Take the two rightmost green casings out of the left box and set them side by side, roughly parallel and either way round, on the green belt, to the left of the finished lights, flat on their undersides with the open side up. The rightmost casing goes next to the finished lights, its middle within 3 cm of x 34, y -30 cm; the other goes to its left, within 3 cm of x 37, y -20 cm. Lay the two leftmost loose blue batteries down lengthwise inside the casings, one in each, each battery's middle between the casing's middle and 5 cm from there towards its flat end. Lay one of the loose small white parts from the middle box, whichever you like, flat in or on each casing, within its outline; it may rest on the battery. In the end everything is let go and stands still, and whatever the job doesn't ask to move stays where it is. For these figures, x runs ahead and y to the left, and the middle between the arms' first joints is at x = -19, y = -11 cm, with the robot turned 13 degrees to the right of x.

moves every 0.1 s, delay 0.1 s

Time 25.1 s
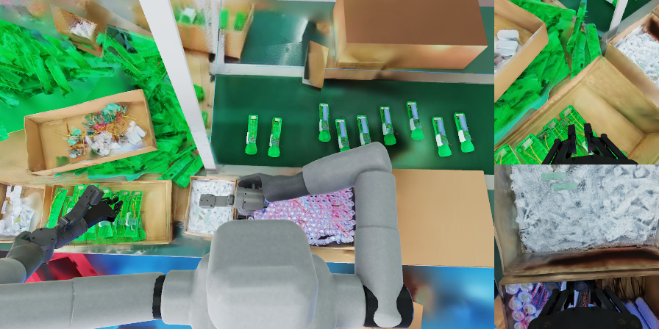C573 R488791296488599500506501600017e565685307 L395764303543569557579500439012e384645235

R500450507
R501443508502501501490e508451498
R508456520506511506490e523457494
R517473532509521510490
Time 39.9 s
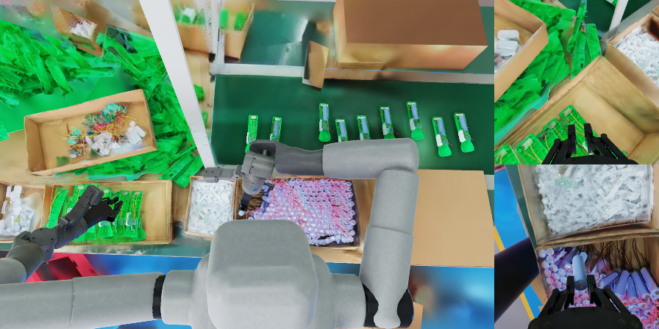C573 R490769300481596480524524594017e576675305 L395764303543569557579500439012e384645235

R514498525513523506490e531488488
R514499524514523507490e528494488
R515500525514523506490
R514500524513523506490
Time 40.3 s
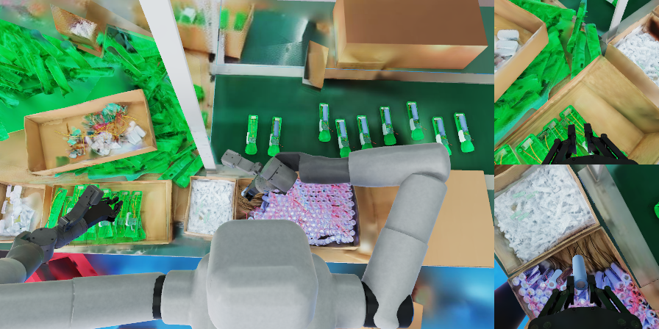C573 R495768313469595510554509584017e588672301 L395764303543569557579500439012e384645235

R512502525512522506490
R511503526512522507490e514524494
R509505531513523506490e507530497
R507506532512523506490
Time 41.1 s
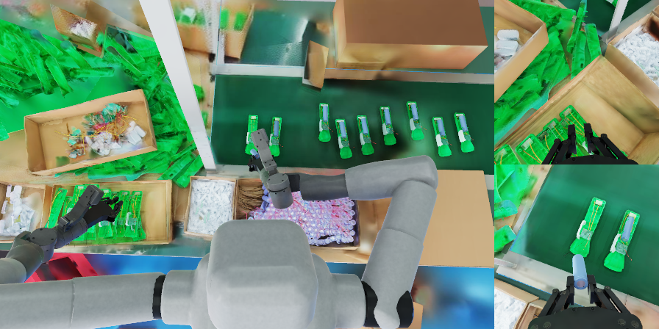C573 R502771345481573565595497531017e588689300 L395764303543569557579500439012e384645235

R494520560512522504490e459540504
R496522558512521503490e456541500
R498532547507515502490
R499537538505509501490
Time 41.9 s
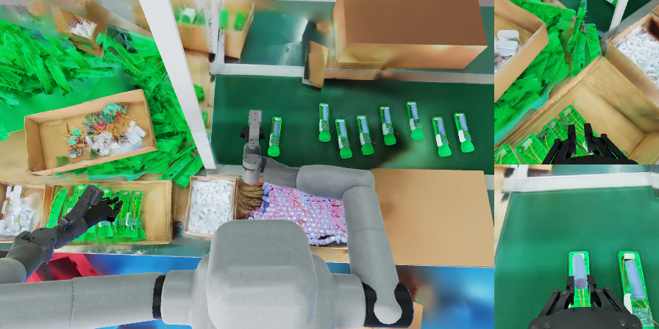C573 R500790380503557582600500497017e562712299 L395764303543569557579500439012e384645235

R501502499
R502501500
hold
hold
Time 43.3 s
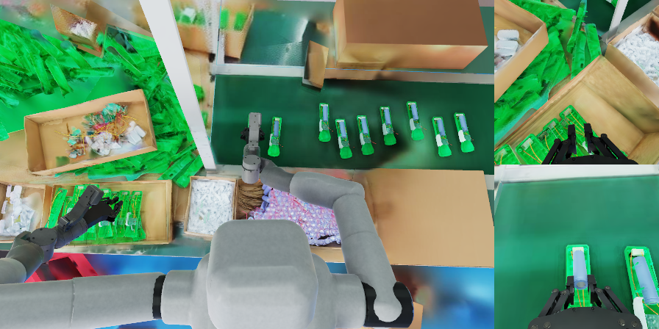C573 R500800382504557582600500495017e557720295 L395764303543569557579500439012e384645235

R501506497
R501503498500501500514
R501502498500501500508
R499501499500500500505
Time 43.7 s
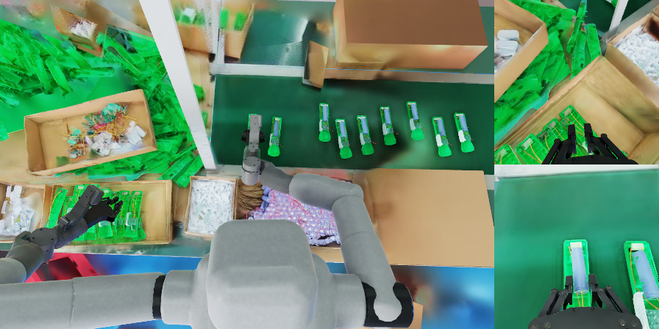C573 R500802382505557582600500494023e557721294 L395764303543569557579500439012e384645235

R498501499
R498501499
hold
hold
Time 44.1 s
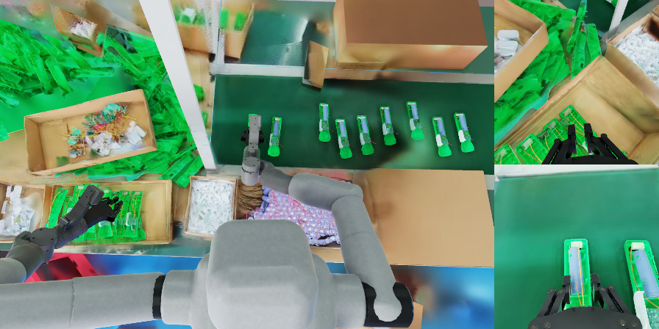C573 R500802381505557582600500494026e557721294 L395764303543569557579500439012e384645235

hold
R499485493
R499471486
R498465474497490499500
R498467462493481497500
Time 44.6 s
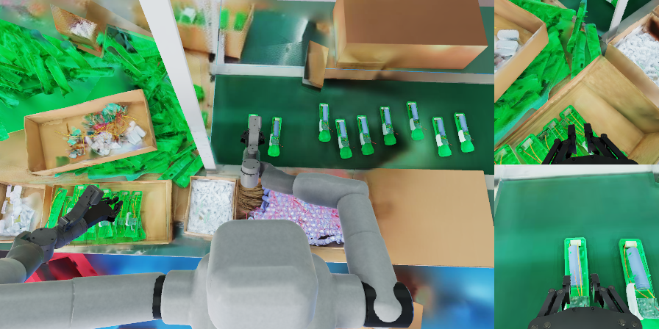C573 R500796376503559581600499497026e563718296 L395764303543569557579500439012e384645235

R502475458491476494500e556477500
R500482458490474494500e549479496
R501486457489475495500
R501485458490475495500
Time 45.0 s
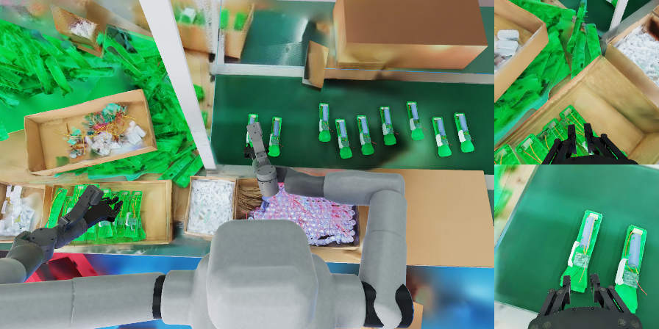C573 R499788358482570569595494532026e583708297 L395764303543569557579500439012e384645235

R502485459490474494500
R503486459490474494500
R499485460491474494500e521479494
R496486460492474494500e514484495
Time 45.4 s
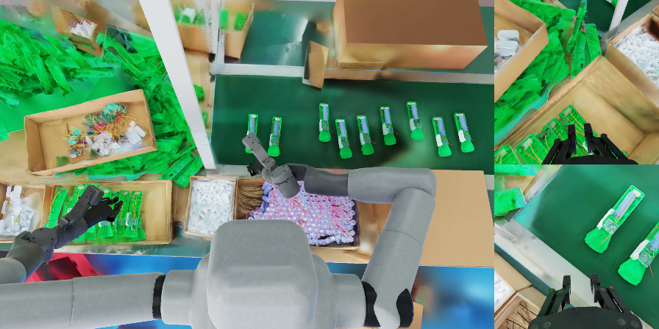C573 R499784340466582546575494566026e594696296 L395764303543569557579500439012e384645235

R484487459493474496500
R476489459494474497500
R460494461496475498506
R448497465498476500506
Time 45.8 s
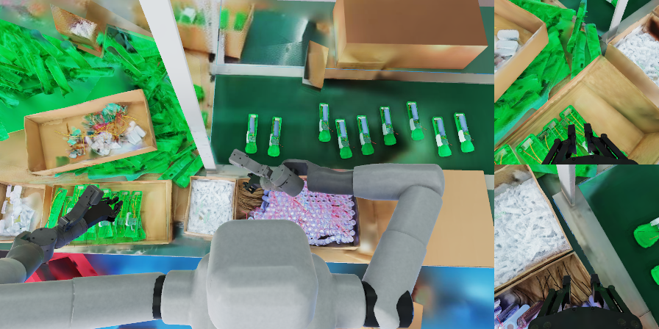C573 R491780322458588522545500589027e593691297 L395764303543569557579500439012e384645235

R440501470500479501509e457515515
R440503476501483502506e455521511
R442510479500488503506
R449516484501490502500
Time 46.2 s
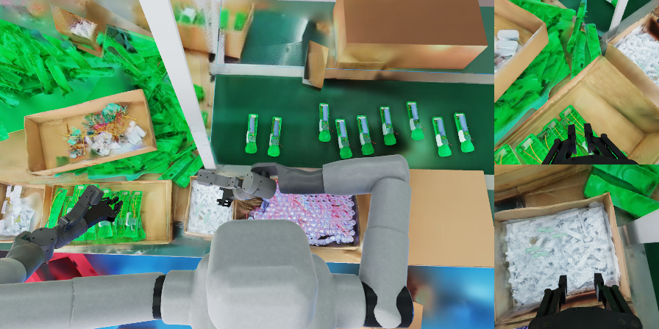C573 R468781310452587508518501598036e576696303 L395764303543569557579500439012e384645235

R463523490501495501500
R475526496e475525494
R489517499e489519495
R496505498
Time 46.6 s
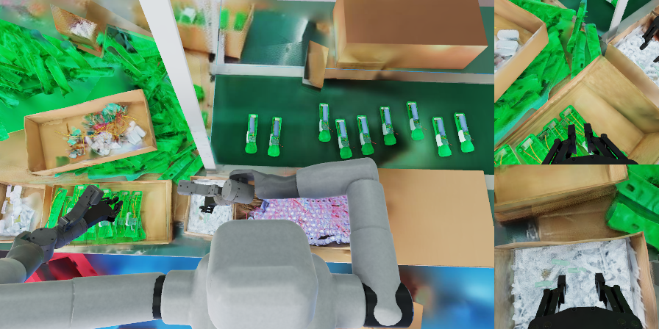C573 R455790306450587506512499599038e563703303 L395764303543569557579500439012e384645235

hold
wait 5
R496508501
R492517501
R495519498
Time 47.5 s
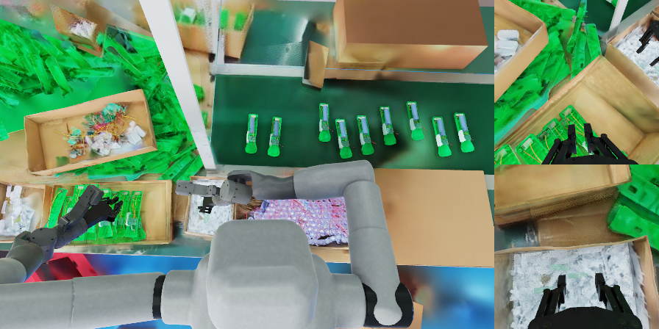C573 R453792307450586506512500599038e561705302 L395764303543569557579500439012e384645235

R499516498
R501510499e501513494
R501506499e503512494
R500503498498501500462
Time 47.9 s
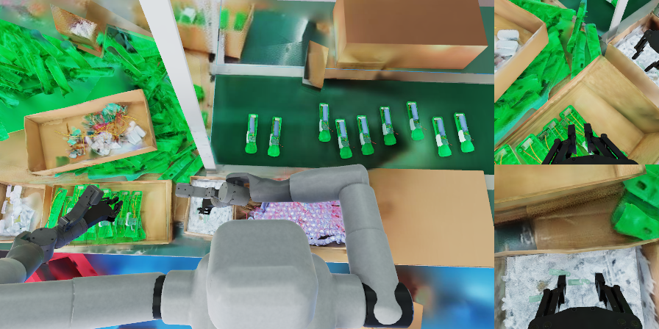C573 R452797306450587506511499599038e559708301 L395764303543569557579500439012e384645235

R500501500499500500462
R500500500500500500474
R500500500500500500474
R500500500500500500474
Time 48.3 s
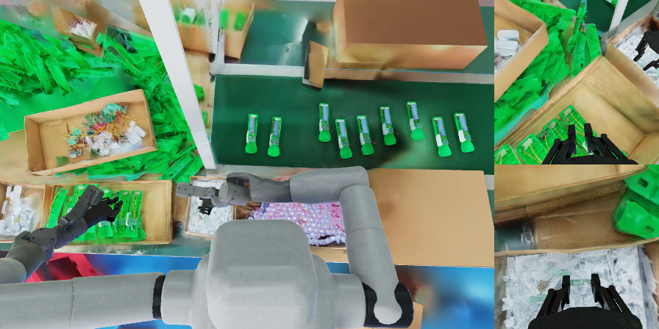C573 R452797306450587506512500599027e560709301 L395764303543569557579500439012e384645235

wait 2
R502485499
R503469499
R515457505
R526454508501501501490e536486501
R545470515501503501490e550489495
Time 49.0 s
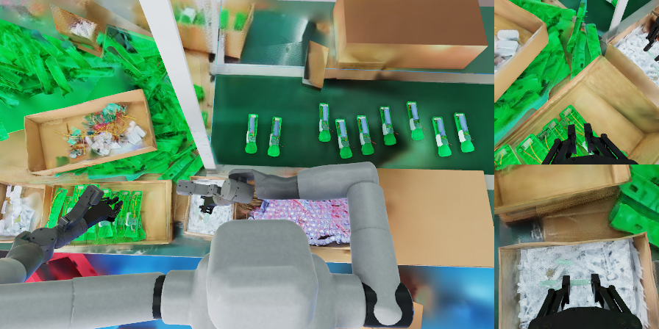C573 R456785306451587505512501599027e567705302 L395764303543569557579500439012e384645235

R557486517501504501490
R566496520501504500490
R566498519500503500490
R565500526500505499490
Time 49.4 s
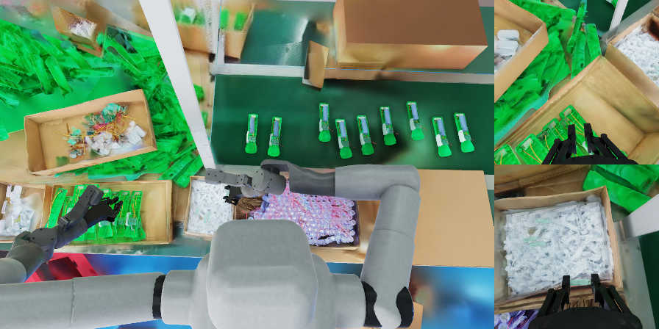C573 R479779313450586507516501599027e588699298 L395764303543569557579500439012e384645235

R562501532501506499490e543490474
R556502541501507499490e533495477
R551503546500509500490
R544504556500510500490
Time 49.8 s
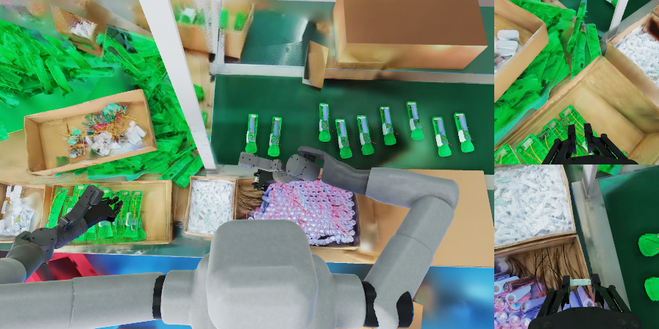C573 R502780326451586511523501597027e603694290 L395764303543569557579500439012e384645235

R540505560500510499490
R533510559501509499490
R527515556501507499490e488511507
R517524549500505499490e480518511
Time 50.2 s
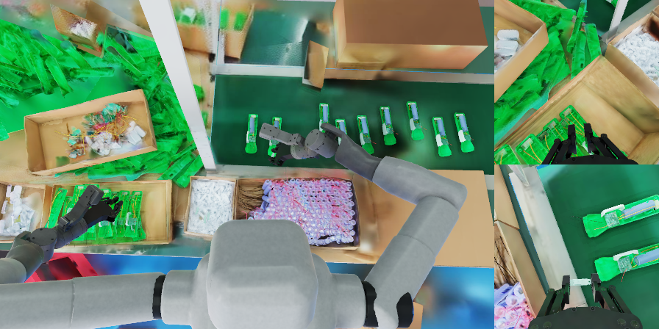C573 R516783349453586517535500594027e603693290 L395764303543569557579500439012e384645235

R507530544500503500490
R501529534
R502526528
R502515514
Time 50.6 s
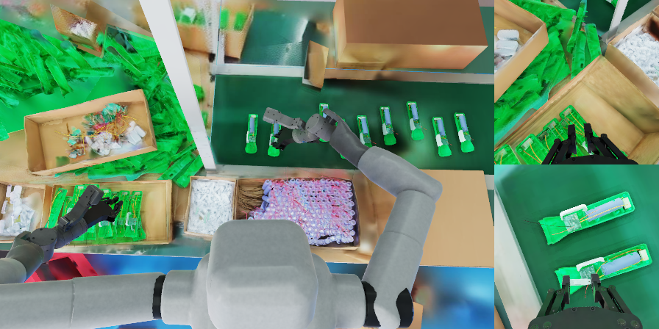C573 R519793365453586519538500593027e594699295 L395764303543569557579500439012e384645235

R502507504
R501502500
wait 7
R501507500500499500490
R502513499500497500490
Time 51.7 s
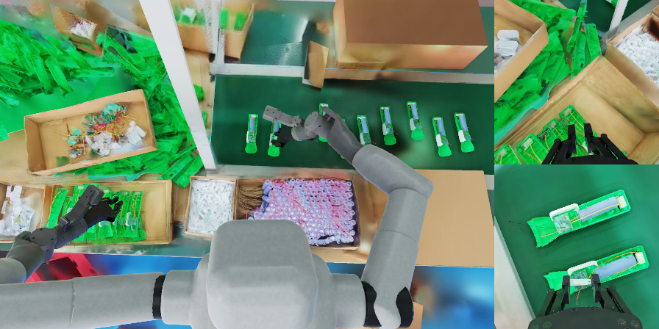C573 R519796368454587519538500593027e590701296 L395764303543569557579500439012e384645235

R502514498
R501511499
R500506500500500500514
R500502500500500500513
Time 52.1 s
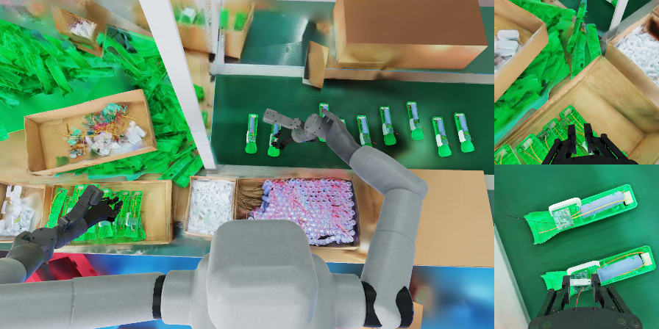C573 R519800367453587518535500593028e588703297 L395764303543569557579500439012e384645235

R500499500500500500510
hold
hold
hold
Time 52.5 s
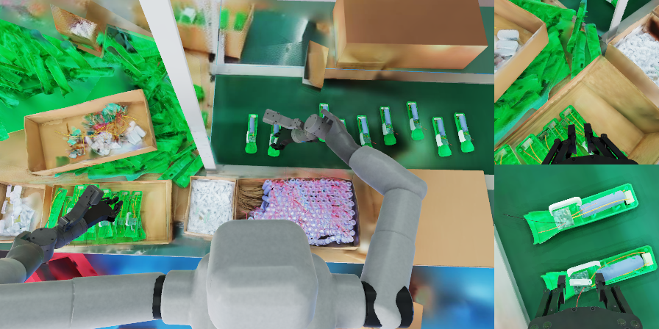C573 R519801367453587518535500594038e589703296 L395764303543569557579500439012e384645235

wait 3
R501484498
R502468495
R493463476500496499500
R485467455500493497500
R477474440499490496500
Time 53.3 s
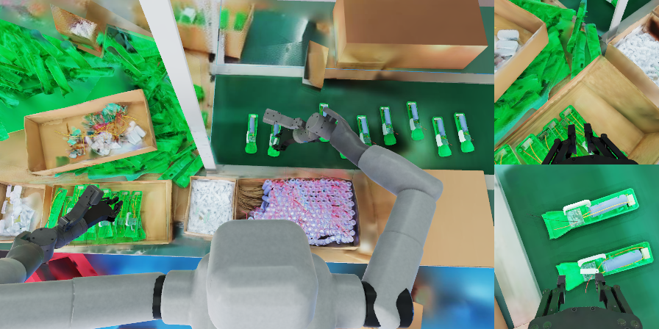C573 R519790360455588516533500594038e595697295 L395764303543569557579500439012e384645235

R477479437499490495500e517498488
R473483436499490496500e510506491
R467484437498490498500
R460489441499491500500
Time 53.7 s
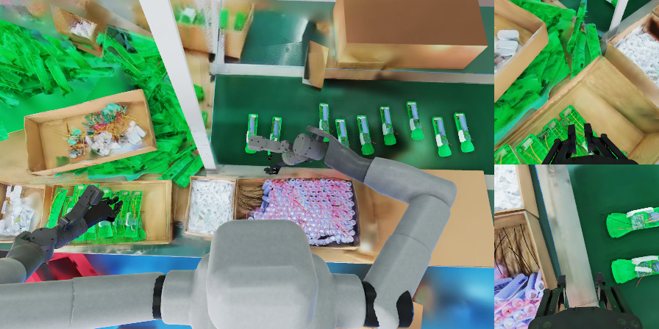C573 R510782335460591509520499598038e601696291 L395764303543569557579500439012e384645235

R453492446500492502500
R446497450499493504500
R441499456499493505500
R439502459500494506500
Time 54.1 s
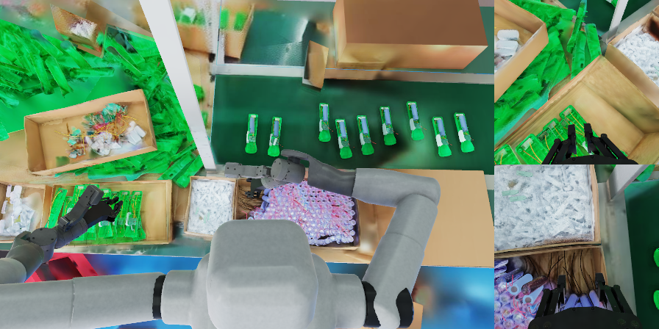C573 R491780315458590505510500600038e595703293 L395764303543569557579500439012e384645235

R438503460500495507500
R445510463499496505500
R452517469499497504500
R465524478
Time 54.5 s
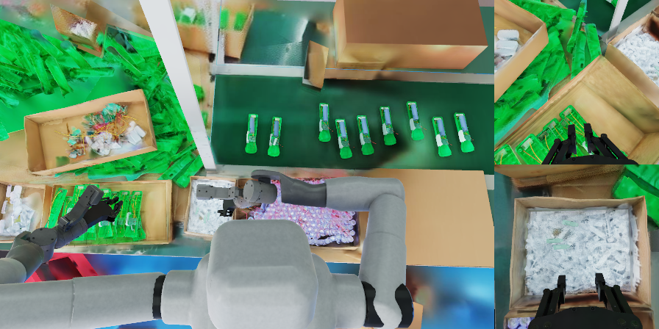C573 R468782301451587502503499600038e581714294 L395764303543569557579500439012e384645235

R476527484
R489517493
R496506496e495499502
Re498496503
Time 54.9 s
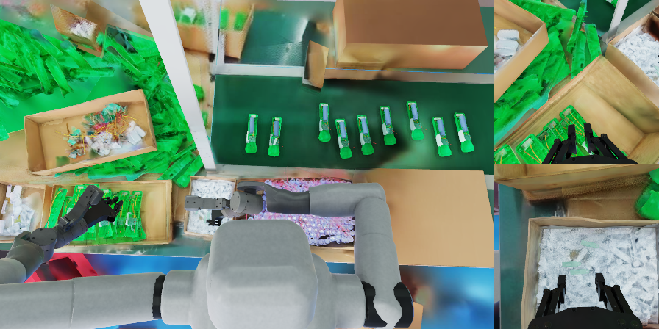C573 R460790295450586501502500600038e573720293 L395764303543569557579500439012e384645235

hold
hold
hold
R494509501
R491517501500501500500
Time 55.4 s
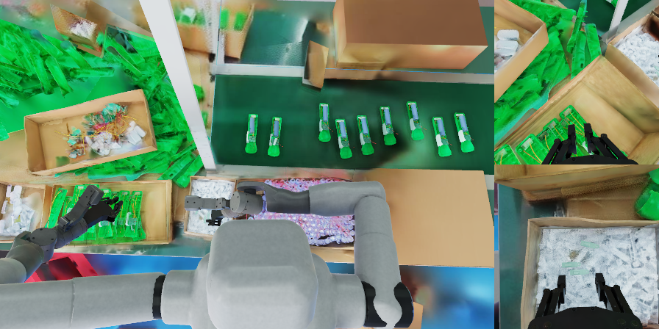C573 R460790295449586501502500600038e572719294 L395764303543569557579500439012e384645235

R495519499
R499515498
R500510499
R500506499
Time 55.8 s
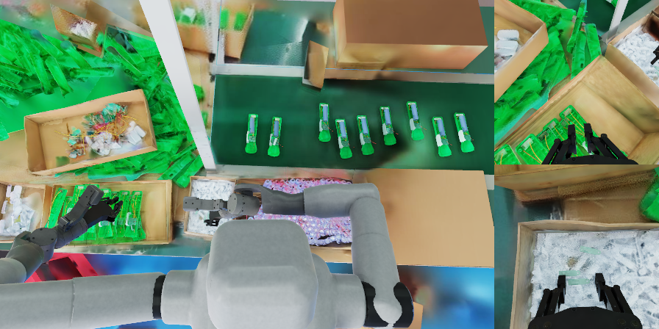C573 R458796296450586502503500600038e570721293 L395764303543569557579500439012e384645235

R500503499500500500462
R500501499500500500462e498495504
R500500499500500500474e498494505
R500500500500500499474
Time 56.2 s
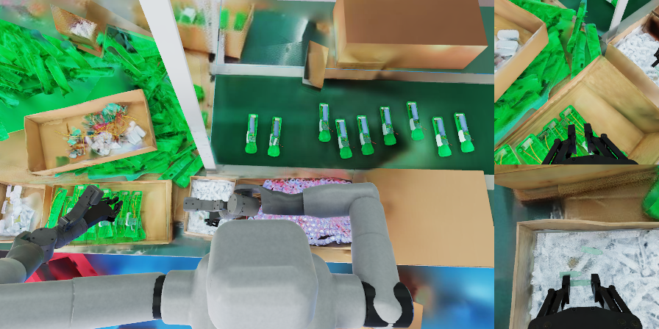C573 R458797295449586502504500600027e569721293 L395764303543569557579500439012e384645235

R500500500500500500474
hold
hold
hold
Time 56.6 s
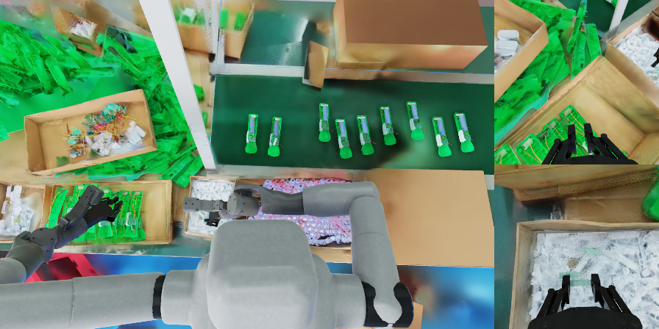C573 R458797295449586502504500600027e569720294 L395764303543569557579500439012e384645235

hold
hold
R502486502
R503471504
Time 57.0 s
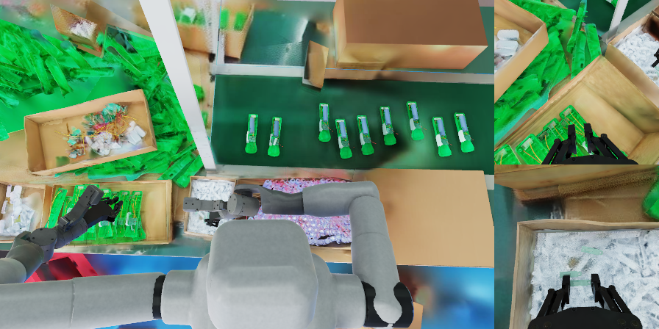C573 R458797295450586501504500600027e570719294 L395764303543569557579500439012e384645235

R511458512
R519454516501502500490
R537468525501505500490
R549483529501506501490
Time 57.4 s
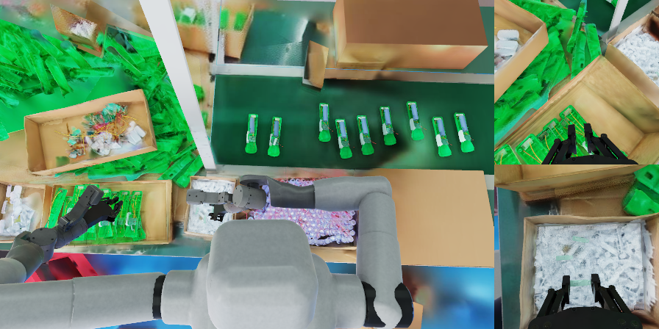C573 R465782299450587502505501600027e577713295 L395764303543569557579500439012e384645235

R558495533500507500490e550473491
R557497533500507500490e546473487
R554499540501507499490
R549500545501507499490
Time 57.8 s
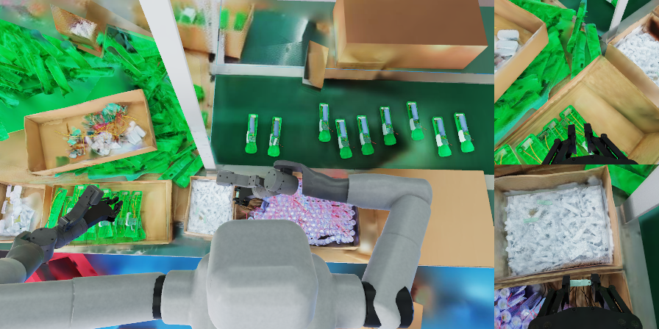C573 R486779312450586506514501599027e595704292 L395764303543569557579500439012e384645235

R539502556501508499490
R530504562501508499490
R517505566501507500490
R509505566501506500490e479505513
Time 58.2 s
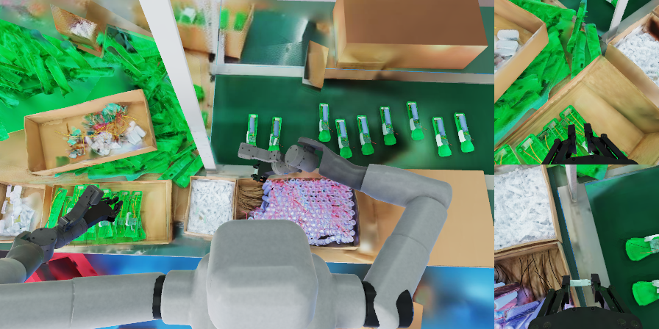C573 R500780334451586512524501597027e600699291 L395764303543569557579500439012e384645235

R502510561501504499490e472510515
R497515557500504500490
R493523548
R492529542
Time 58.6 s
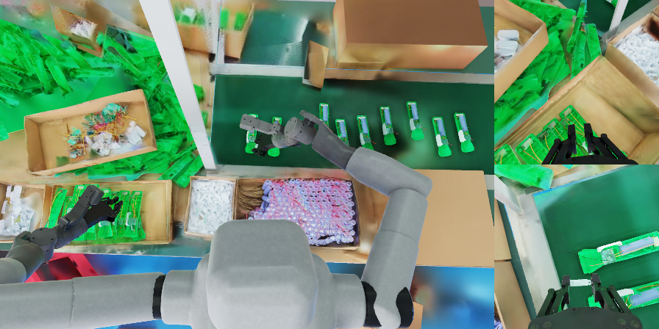C573 R500785358452586515529500596027e588701297 L395764303543569557579500439012e384645235

R492529531
R493525525
R497515513
R500506504
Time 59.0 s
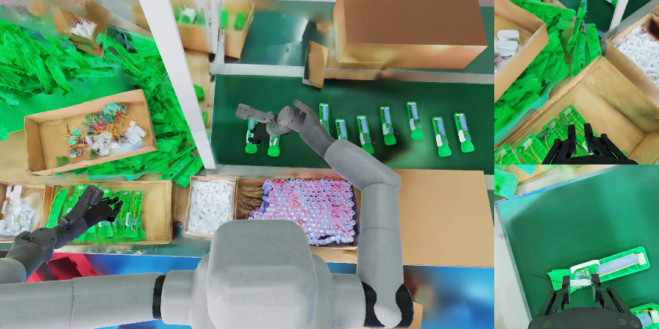C573 R497795370452586515530500596027e574705301 L395764303543569557579500439012e384645235

hold
hold
hold
R500508499
R500514499
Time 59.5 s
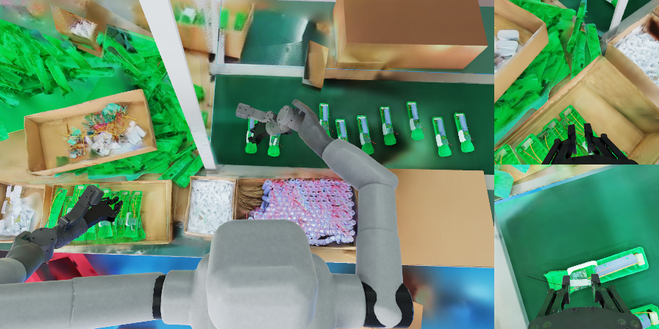C573 R497796371452586515530500595027e572705301 L395764303543569557579500439012e384645235

R500515499
R500511499
R500506499500501500514
R500502500500501500513
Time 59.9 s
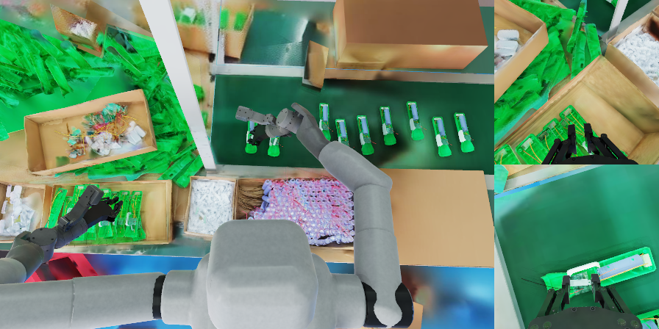C573 R497800371452586515530500595028e569707301 L395764303543569557579500439012e384645235

R500500500500500500510
hold
hold
hold
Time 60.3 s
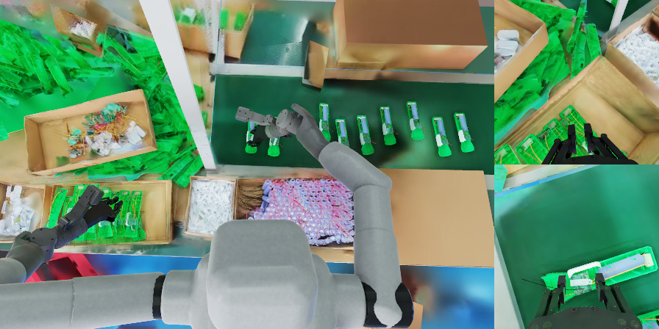C573 R497801370452587515530500595038e570707301 L395764303543569557579500439012e384645235

R503483499
R505467497
R522456496
R539455491
R554459490
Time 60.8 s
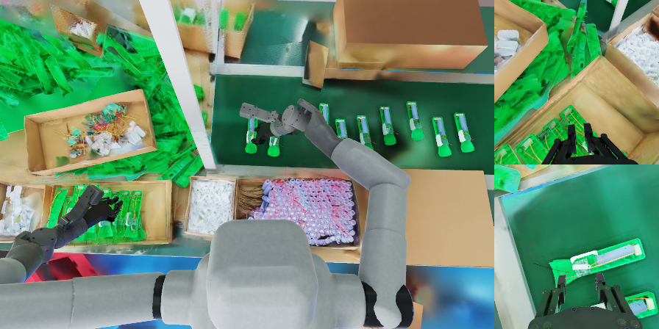C573 R503789368452587515530500595038e581701300 L395764303543569557579500439012e384645235

R556461487
R546470490e541489478
R536478493e529495481
R515489494
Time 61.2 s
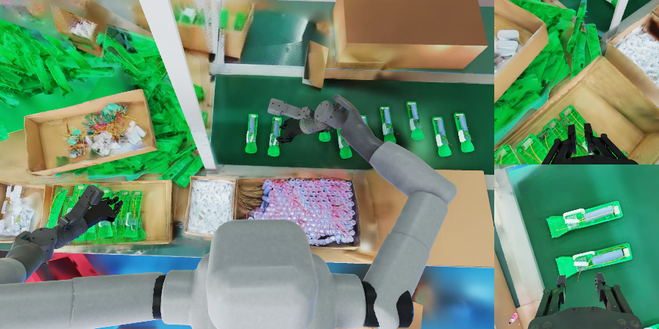C573 R524775364453587515530499595038e600694293 L395764303543569557579500439012e384645235

R505496498
hold
hold
hold
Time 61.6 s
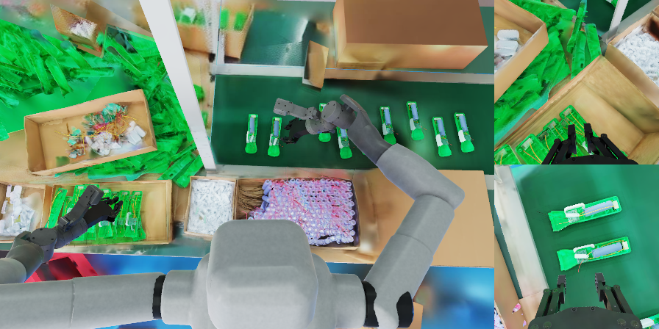C573 R526773363452586515530500595038e603693290 L395764303543569557579500439012e384645235

hold
hold
hold
hold
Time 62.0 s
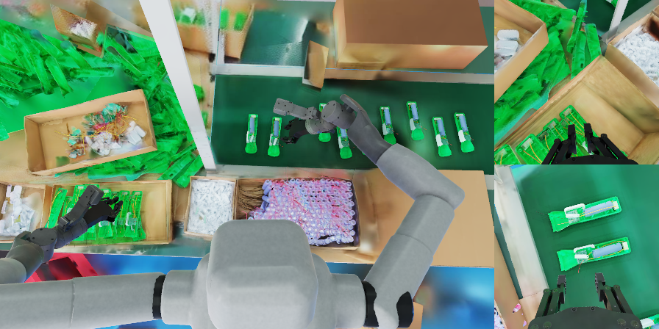C573 R526773363452586515530500595038e603693290 L395764303543569557579500439012e384645235

hold
hold
hold
hold
